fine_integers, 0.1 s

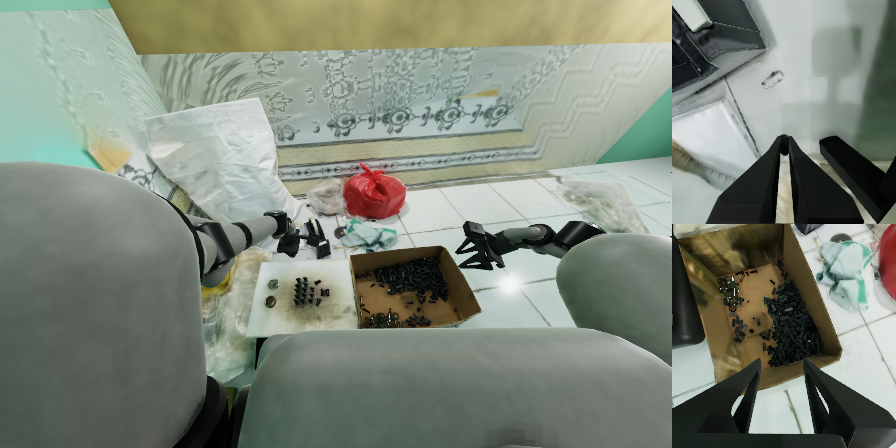R 428 -324 201, 13 56 -82, 98 -21 1, 49. L 548 217 64, 0 -1 -100, -100 5 0, 9. Base. Camera 65 59 732, 69 -1 -72, -1 -100 0
42790,-32424,20058,-20902,-16867,-6635,4864,54770,21718,6374,21652,-22695,134,914,0,0,0

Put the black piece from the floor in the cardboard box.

42791,-32400,20057,-20897,-16866,-6641,5033,54359,21671,9748,21663,-22650,55,0,0,0,3
